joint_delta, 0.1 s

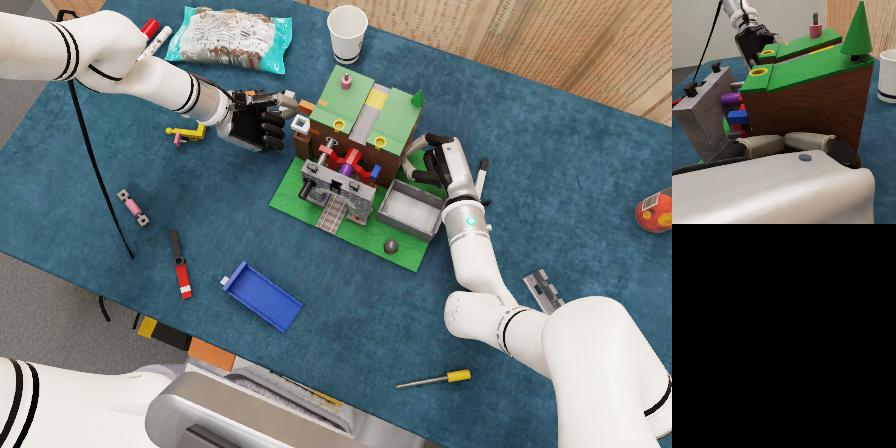R joints 63 -111 -4 -50 -45 52 54, 479 -20 91, -3 97 -24, 99 0 -13, 0, tips -4 84 121, -1 110 126, -9 86 77, -27 86 72, -46 90 69. L joints -66 -80 8 -54 152 29 125, 491 172 108, 60 -80 7, 12 0 -99, 0, tips -2 84 129, 0 110 136, 10 86 85, 28 87 81, 46 93 78. Camera 132 -46 767, 28 11 -95, 39 -92 0

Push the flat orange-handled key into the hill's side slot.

R500500500500499500500500i500500500m500500500 L503491497523498522496500t500500500i500500500l500500500
